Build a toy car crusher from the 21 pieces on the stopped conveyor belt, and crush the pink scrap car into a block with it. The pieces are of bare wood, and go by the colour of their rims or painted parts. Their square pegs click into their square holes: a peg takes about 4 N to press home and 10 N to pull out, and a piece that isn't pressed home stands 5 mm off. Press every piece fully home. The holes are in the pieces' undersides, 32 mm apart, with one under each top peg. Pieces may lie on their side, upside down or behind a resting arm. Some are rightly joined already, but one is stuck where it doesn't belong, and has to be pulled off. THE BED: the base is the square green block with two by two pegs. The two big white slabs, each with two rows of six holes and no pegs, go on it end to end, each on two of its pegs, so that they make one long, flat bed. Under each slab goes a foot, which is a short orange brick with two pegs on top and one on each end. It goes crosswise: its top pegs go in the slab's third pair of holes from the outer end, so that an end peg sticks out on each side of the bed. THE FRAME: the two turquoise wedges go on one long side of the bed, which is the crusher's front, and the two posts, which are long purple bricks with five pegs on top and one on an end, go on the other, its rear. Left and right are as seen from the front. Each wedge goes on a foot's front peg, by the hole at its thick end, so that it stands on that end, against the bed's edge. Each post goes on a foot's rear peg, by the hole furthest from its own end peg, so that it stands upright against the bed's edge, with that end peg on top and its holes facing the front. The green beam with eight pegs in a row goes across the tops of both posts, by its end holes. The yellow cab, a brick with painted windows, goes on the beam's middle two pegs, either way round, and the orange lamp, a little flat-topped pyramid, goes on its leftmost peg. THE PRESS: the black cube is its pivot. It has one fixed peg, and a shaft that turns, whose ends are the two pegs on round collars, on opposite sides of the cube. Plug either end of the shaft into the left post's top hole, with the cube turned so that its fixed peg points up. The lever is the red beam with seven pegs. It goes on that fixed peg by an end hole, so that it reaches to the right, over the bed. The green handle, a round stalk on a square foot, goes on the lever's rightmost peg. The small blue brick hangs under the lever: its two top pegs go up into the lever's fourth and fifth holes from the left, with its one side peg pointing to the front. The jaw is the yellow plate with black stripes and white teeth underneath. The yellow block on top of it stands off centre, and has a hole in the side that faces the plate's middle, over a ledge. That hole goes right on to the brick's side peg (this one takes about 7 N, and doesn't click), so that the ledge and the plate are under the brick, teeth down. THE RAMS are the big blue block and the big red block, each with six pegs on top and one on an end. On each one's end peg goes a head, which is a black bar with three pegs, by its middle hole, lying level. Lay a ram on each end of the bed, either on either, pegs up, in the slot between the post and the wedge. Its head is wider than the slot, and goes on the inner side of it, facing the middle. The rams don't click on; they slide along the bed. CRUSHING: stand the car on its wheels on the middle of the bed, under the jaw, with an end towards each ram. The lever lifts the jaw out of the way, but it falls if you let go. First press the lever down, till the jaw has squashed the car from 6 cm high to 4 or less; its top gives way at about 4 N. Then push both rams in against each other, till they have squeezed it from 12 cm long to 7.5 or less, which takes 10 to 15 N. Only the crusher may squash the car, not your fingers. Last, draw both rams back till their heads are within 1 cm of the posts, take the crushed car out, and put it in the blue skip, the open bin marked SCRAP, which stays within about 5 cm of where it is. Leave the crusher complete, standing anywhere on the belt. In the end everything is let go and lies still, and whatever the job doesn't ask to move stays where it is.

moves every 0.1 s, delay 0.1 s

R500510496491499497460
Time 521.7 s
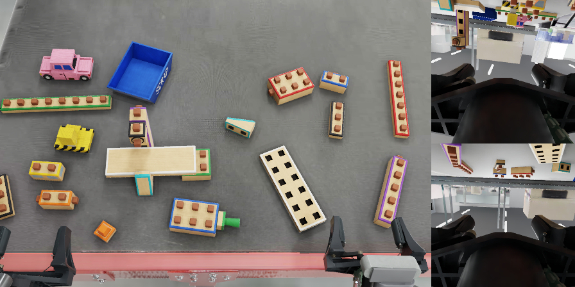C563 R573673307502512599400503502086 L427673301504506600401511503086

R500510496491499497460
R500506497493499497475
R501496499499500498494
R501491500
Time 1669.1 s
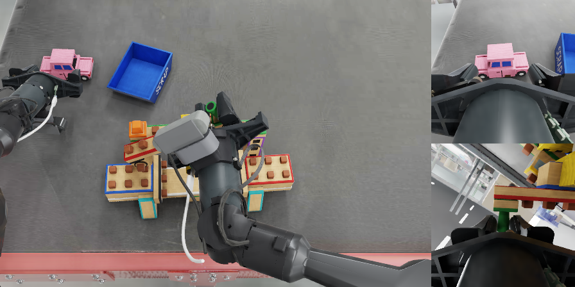C563 R503636343493520598417553483018 L416693398505553585600505492075

R486487499504491501500 L496482500504496495500
R486487499504491501500 L496482500504496495500
R486487500504491501500 L496482500503496496500
R486487500504491501500 L496483500503496496500
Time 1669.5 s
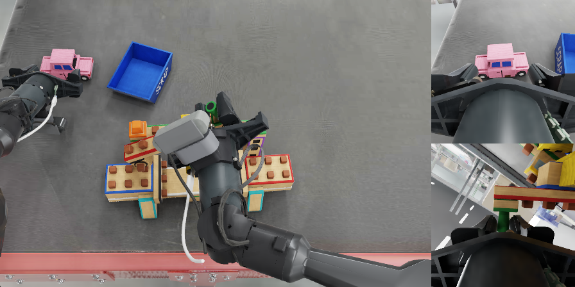C563 R503636343493520598417553483018 L416693398505552585600504492075

R486487500504491501500 L496483500503496495500
R486487500505491501500 L496482500503496495500
R486487499505491501500 L496482500503496495500
R486488499504492501500 L496482500504496495500
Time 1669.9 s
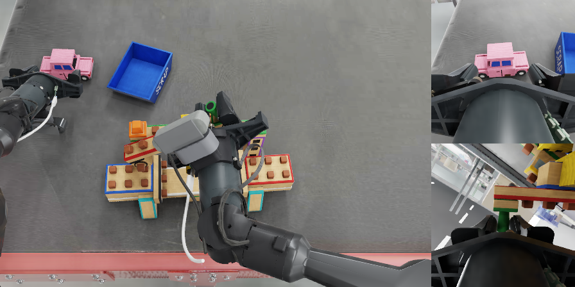C563 R503636343493519598417553483018 L416693398505553585600504492075

R487489499503492501500 L496481500504496496500
R487489499503492501500 L496482500504497496500
R487489499504492501500 L496483500503496496500
R487489499504492501500 L496483500503496496500
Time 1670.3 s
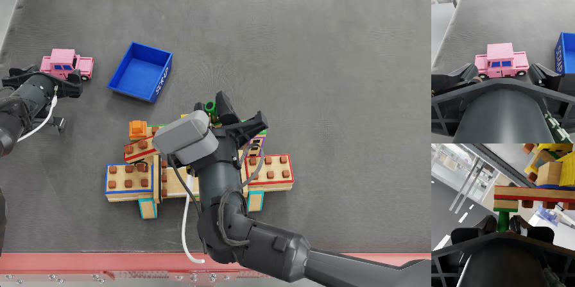C563 R503636343493519598417554483018 L416693398505552585600505492075

R487489499503492501500 L496482500503496495500
R487489499503492501500 L496482500503496495500
R487489499504492501500 L496482500504496495500
R487489499504492501500 L496482500504496496500
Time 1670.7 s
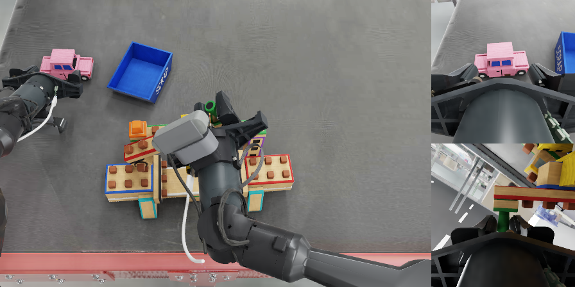C563 R503636343493519598417554483018 L416693398505553585600504492075

R487489499503492501500 L496482500504496496500
R487489499503492501500 L496483500503496496500
R487489499504492501500 L496483500503496496500
R487489499504492501500 L496483500503496495500
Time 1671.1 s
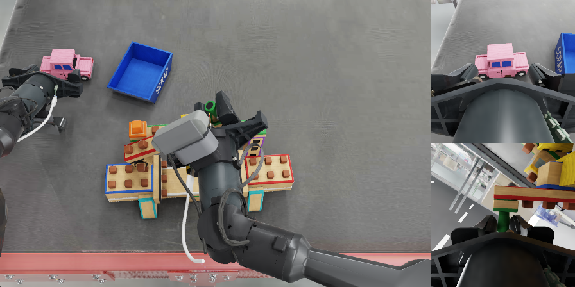C563 R502636343492519598417554483018 L416693398505552585600504492075

R487489499503492501500 L496483500503496496500
R487489499503492501500 L496483500503496496500
R487489499504492501500 L496482500503496496500
R487489499504492501500 L496482500503496495500
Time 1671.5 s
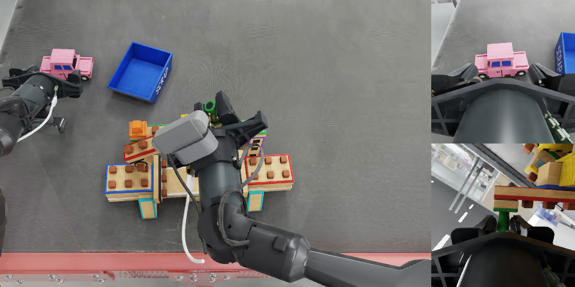C563 R502636343492519598417554483018 L416693398505553585600504492075

R487489499503492502500 L496482500504496495500
R488489499503492502500 L496482500504496496500
R487489499503492501500 L496482500504496496500
R487489499503492501500 L496483500503496496500
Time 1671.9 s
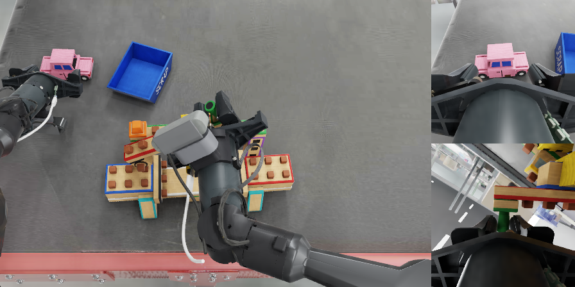C563 R502636343492519598417554483018 L416693398505552585600505492075

R488489499504492501500 L496483500503496495500
R488489499504492502500 L496483500503496495500
R487489499503493502500 L496483500503496496500
R487489499503493502500 L496483500503496496500
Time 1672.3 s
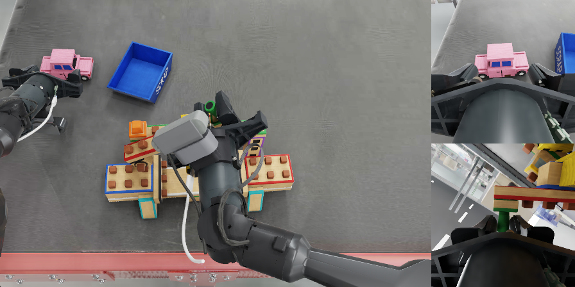C563 R502636343492519598418554483018 L416693398505552585600504492075

R488489499503492501500 L496482500503496496500
R488489499503492501500 L496482500503496496500
R487489499503492501500 L496482500504496496500
R488489499503493502500 L496482500504496496500
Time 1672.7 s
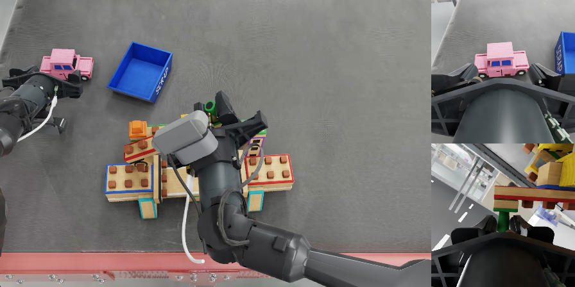C563 R502636343492519598418554483018 L416693398505553585600504492075

R488489499503493502500 L496482500504496496500
R488489499503492502500 L496483500503496495500
R488489499503492502500 L496483500503496495500
R487489499503493502500 L496483500503496495500
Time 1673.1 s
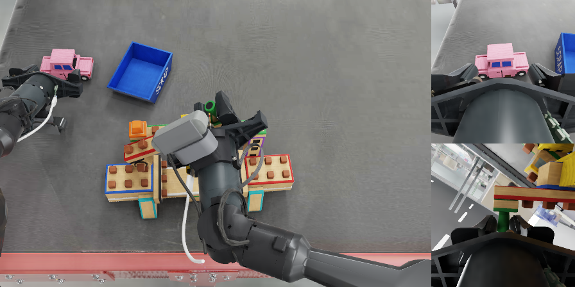C563 R502636343492519598418554483018 L416693398505552585600504492075

R488489499503493502500 L496483500503496496500
R488489499503492502500 L496483500503496496500
R488489499503492502500 L496486507504495494495
R488489499503493502500 L496489514504494493495
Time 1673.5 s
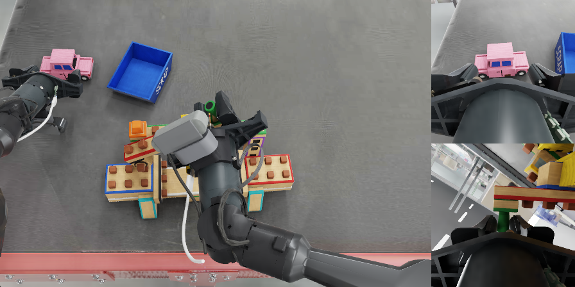C563 R502636343492519598418554483018 L416693398505553585600504492074

R487489499503493502500 L496490519505494493495
R488489499503492502500 L497488522505494492495
R488489499503492502500 L498484521506494492495
R487489499503493502500 L498482519506493491500
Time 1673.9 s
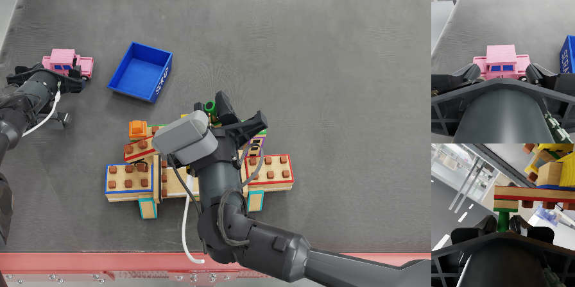C563 R502636343492519598418554483018 L415697405505551586600500494066

R488489499503493502500 L498480515506494493500
R488489499503492502500 L497478512506495494500
R488489499503492502500 L497476509506496495495
R488489499503493502500 L497475506506496496495
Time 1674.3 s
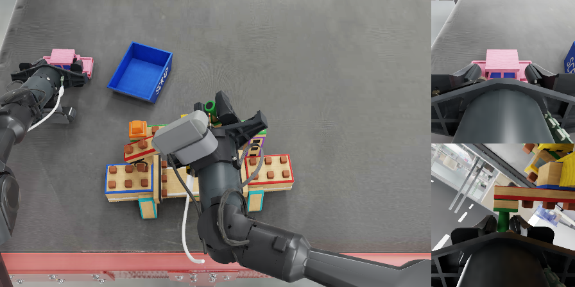C563 R502636343492519598418554483018 L415699409504550587600498496064

R488489499503493502500 L497474504505496496495
R488489499503492502500 L497474504505496496495
R488489499503492502500 L497474503505496495495
R488489499503493502500 L498474502505497495495
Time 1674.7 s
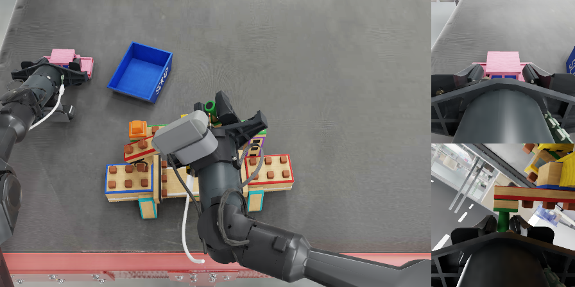C563 R502636343492519598418554483018 L415699410503549587600499497057

R487489499503493502500 L498474502505497496495
R488489499503492502500 L498474502505497496495
R488489499503493502500 L498464502507497496495
R488489499503493502500 L498453502508497496495
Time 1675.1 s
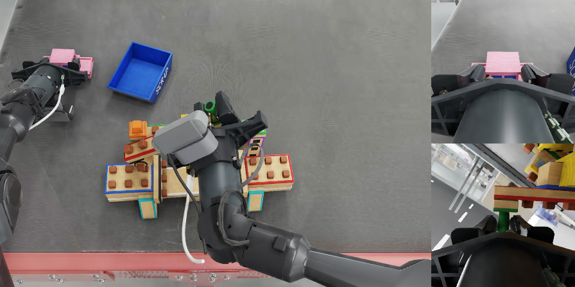C563 R502636343492519598418554483018 L415699410503549587600499497052

R488489499503492502500 L498446500509497496495
R488489499503492502500 L498439498511497495495
R488489499503493502500 L498434493511495497508
R488489499503493502500 L497433487510494498500
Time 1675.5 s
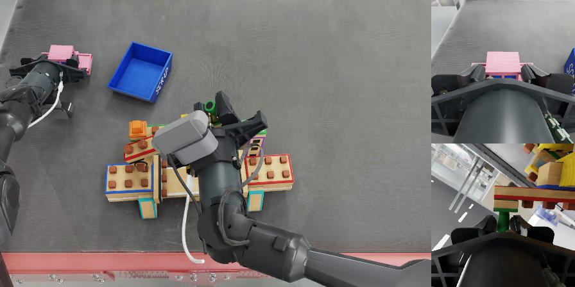C563 R502636343492519598418554483018 L415694410503547588600500497052

R488489499503492502500 L496439475507492499500
R488489499503492502500 L496444467505492500500
R487489499503493502500 L496451460503492500500
R487489499503493502500 L495456456503492500500
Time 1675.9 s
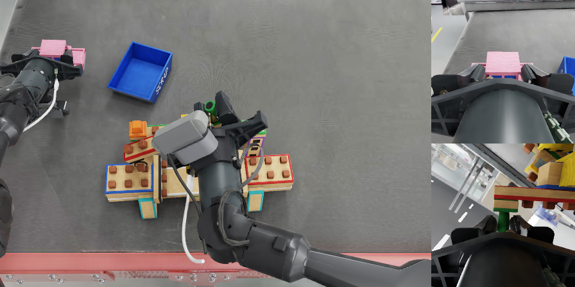C563 R502636343492519598418554483018 L415683401496546589600504502052

R488489499503492502500 L495463462503493499500
R488489499503492502500 L495468462502493499500
R487489499503493502500 L495473459502493500500
R488489499503493502500 L495476464502494500500
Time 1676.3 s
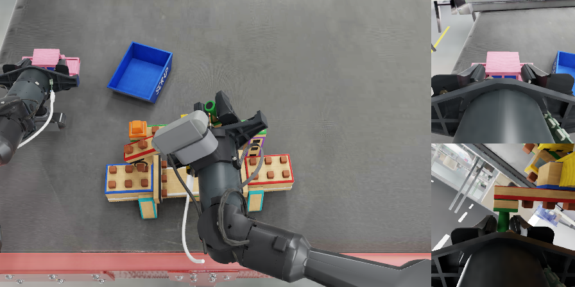C563 R502636343492519598418554483018 L416678391493547588600507505052

R488489499503493502500 L494479467502494500500
R488489499503492502500 L494481471502494500500
R488489499503492502500 L494484473501494499500
R487489499503493502500 L494485479502494499500
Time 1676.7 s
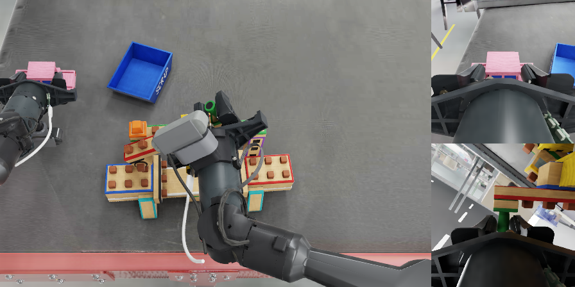C563 R502636343492519598418554483018 L416676381489548587599510507052

R487489499503493502500 L494486482502494500500
R488489499503492502500 L494488484501494500500
R488489499503492502500 L494489485501494500500
R488489499503493502500 L494489488502494500500
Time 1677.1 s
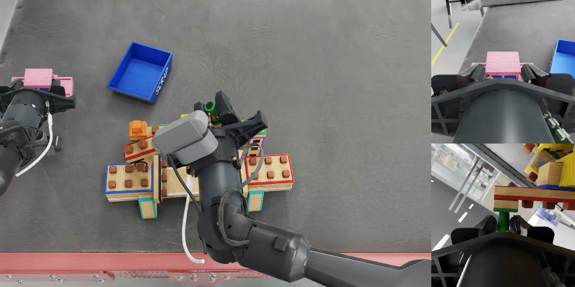C563 R502636343492519598418554483018 L416675376486549586599512509052

R488489499503493502500 L494492492501495499500
R487489499503492502500 L494495495501496498500
R488489499503492502500 L495496497501497499500
R488489499503493502500 L495498497500496498500
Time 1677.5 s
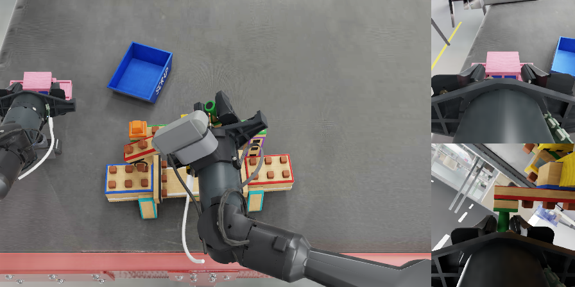C563 R502636343492519598418554483018 L415675374484550585599513511052

R488489499503493502500 L494498497500496498500
R488489499503492502500 L495497497501497499500
R488489499503492502500 L495497497501497499500
R487489499503493502500 L495497498501496498500
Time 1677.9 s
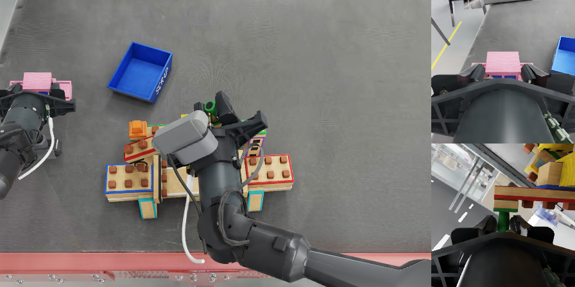C563 R502636343492519598418554483018 L415675374484550585598513511052

R487489499503493502500 L495496498501496498500
R488489499503492502500 L495496497501496498500
R488489499503492502500 L495496497501496498500
R488489499503493502500 L495497498501496498500
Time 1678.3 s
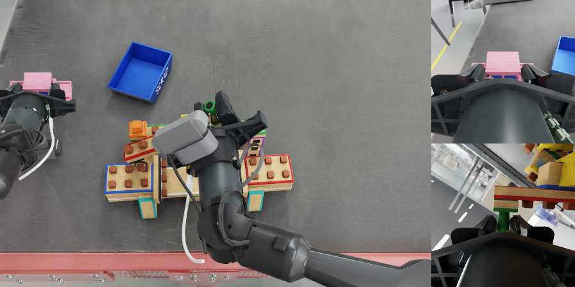C563 R502636343492519598418554483018 L415675374484550585598513511052

R488489499503493502500 L495497498501497498500
R488489499503492502500 L495496497501497498500
R488489499503492502500 L494497497500497498500
R488489499503493502500 L494497497500497498500
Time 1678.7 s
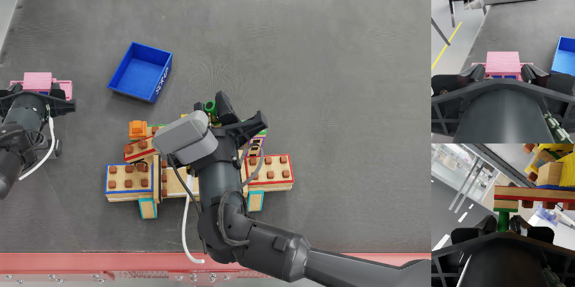C563 R502636343492519598418554483018 L415675374484549585599513511052

R488489499503493502500 L495496497501497498500
R488489499503493502500 L494495498501496498500
R488489499503492502500 L494495498501496498500
R488489499503492502500 L494496498501496498500
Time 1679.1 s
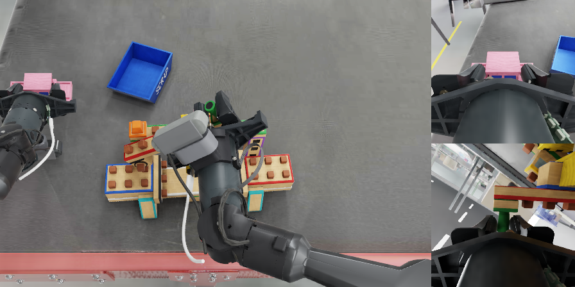C563 R502636343492519598418554483018 L416676374484550585599513511052

R488490499503493502500 L494495498501496498500
R489491499503493501500 L494495498501496498500
R489491499503494502500 L494495498501497498500
R489491499503494502500 L498492492502497498500
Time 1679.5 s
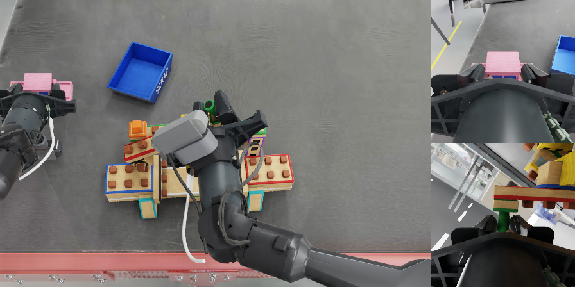C563 R502635343491519598418554482018 L416676374484550585598514511052

R490492499502494502500 L502489487502497498500
R490492498502494501500 L505486482503497498500
R490492498502494501500 L506482480503497498500
R490492499502494501500 L505482479504496497500
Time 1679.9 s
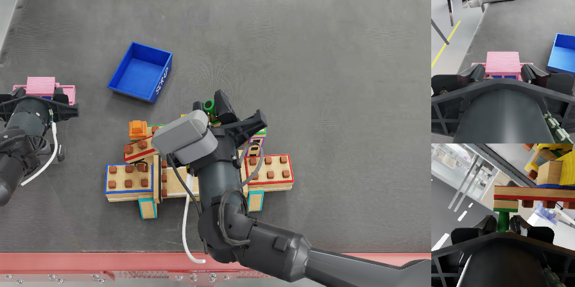C563 R502635343491518598418554483018 L418675371485550585599513510052

R490492499502494501500 L504483479503496498500
R490492499502494501500 L504485479503496497500
R489492498502494501500 L503486479503496498500
R490492499502494501500 L503488478503497497500
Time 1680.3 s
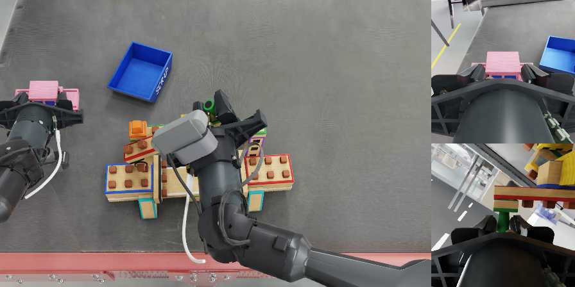C563 R502635343491518598418554482018 L422671365485548586599512510052

R491493499502494502500 L503489478502497497500
R491493498502495502500 L503490479502497498500
R491494498502495502500 L503491479502497498500
R492494498502495502500 L502493479502497498500
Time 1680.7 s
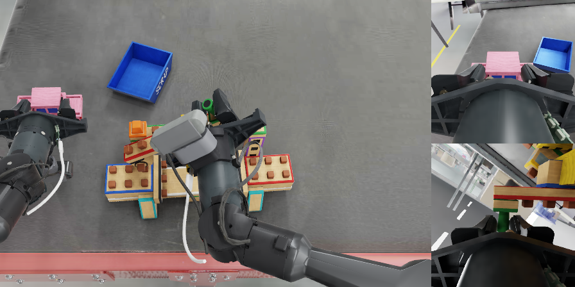C563 R501635343490518598418554482018 L425668359486546587599511510052

R492494499502495502500 L502494479502497498500
R492495498501495502500 L502495479502497498500
R493495498501496502500 L502495479501497498500
R493495498501496502500 L501496479501498498500
